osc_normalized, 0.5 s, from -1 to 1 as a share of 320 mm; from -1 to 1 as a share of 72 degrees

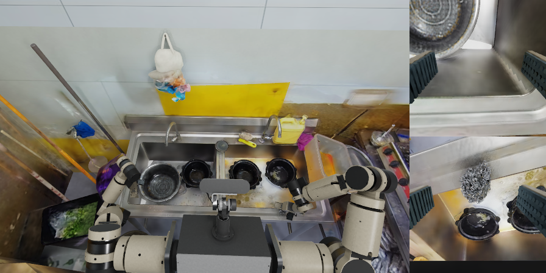R 265 -350 71, 27 -7 -96, 26 97 0, 76. L 361 453 16, -6 1 -100, -100 -3 6, 76. Camera -103 46 1269, 56 3 -83, 4 -100 -1

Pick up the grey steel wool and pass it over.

[0.013, -0.001, -0.034, -0.001, -0.001, 0.001, -1.00, 0.000, 0.000, 0.000, 0.000, 0.000, 0.000, -1.00]
